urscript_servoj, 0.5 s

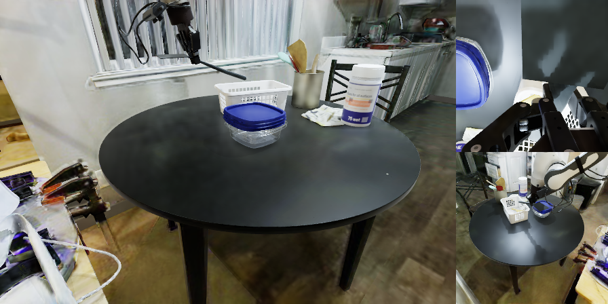R joints 5 9 8 -119 -13 140 34, 620 119 243, 25 -7 -97, 20 98 -2, 23. Camera 137 -560 314, 60 65 -46, 73 -69 -2
servoj([0.0840, 0.1648, 0.1410, -2.0752, -0.2287, 2.4481, 0.5929])
rq_move(189)

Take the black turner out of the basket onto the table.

servoj([0.0684, -0.2912, 0.0900, -2.6664, -0.0815, 2.6311, 0.1609])
rq_move(254)
